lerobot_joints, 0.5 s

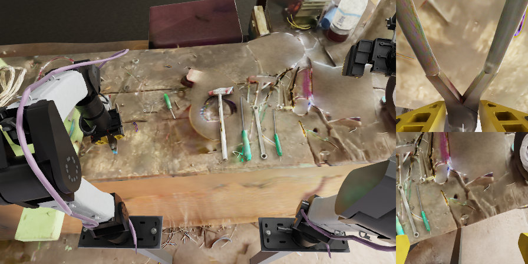R joints -27 78 96 -83 -5 -11, 257 -342 300, 43 -11 -90, -25 -97 0, 94. L joints 12 87 57 -60 0 -8, 240 281 74, 0 -1 -100, 34 -94 1, 28. Camera -120 -2 710, 51 5 -86, 2 -100 -4
{"right_j1.pos": -26.8, "right_j2.pos": 77.6, "right_j3.pos": 96.5, "right_j4.pos": -83.1, "right_j5.pos": -5.4, "right_j6.pos": -11.1, "right_grip.pos": 100, "left_j1.pos": 12.1, "left_j2.pos": 87.1, "left_j3.pos": 56.6, "left_j4.pos": -60.0, "left_j5.pos": 0.4, "left_j6.pos": -8.1, "left_grip.pos": 30}

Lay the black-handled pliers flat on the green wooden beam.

{"right_j1.pos": -26.8, "right_j2.pos": 77.6, "right_j3.pos": 96.5, "right_j4.pos": -83.1, "right_j5.pos": -5.4, "right_j6.pos": -11.1, "right_grip.pos": 100, "left_j1.pos": 52.8, "left_j2.pos": 75.5, "left_j3.pos": 48.6, "left_j4.pos": -64.9, "left_j5.pos": 0.6, "left_j6.pos": 47.8, "left_grip.pos": 0}
